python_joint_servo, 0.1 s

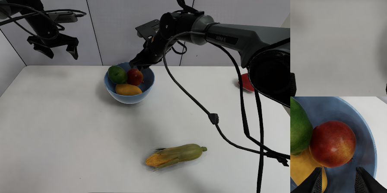R joints 28 126 -105 8 43 -14, 479 -14 153, 38 36 -85, 63 -78 -4, 31. L joints -3 127 -119 -1 71 0, 511 289 171, 24 -1 -97, -5 -100 0, 89. Camera 10 -22 521, 65 0 -76, 1 -100 0
right.servo_j([0.482, 2.197, -1.836, 0.144, 0.743, -0.237])
right.gripper.move(0.031)
left.servo_j([-0.055, 2.215, -2.071, -0.013, 1.239, 0.005])
left.gripper.move(0.089)

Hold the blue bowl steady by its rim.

right.servo_j([0.370, 2.171, -1.743, 0.290, 0.682, -0.276])
right.gripper.move(0.030)
left.gripper.move(0.088)
